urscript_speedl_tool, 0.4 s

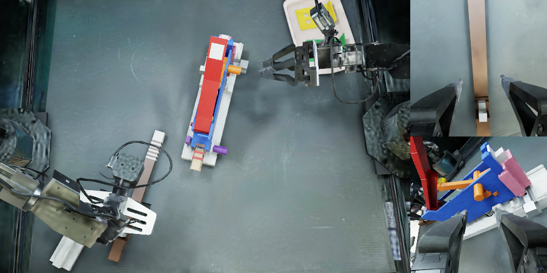R 121 734 332, -97 24 3, 18 65 74, 31. L -166 811 49, 7 97 24, 95 0 -30, 46. Camera 874, -1 97 24, 100 1 0

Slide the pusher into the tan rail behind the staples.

speedl(in_tool([0.000, 0.000, 0.000, 0.00, 0.00, 0.00]), a=5) # right
rq_move(123) # right
speedl(in_tool([-0.001, -0.002, 0.058, 0.00, 0.00, 0.00]), a=5) # left
rq_move(61) # left
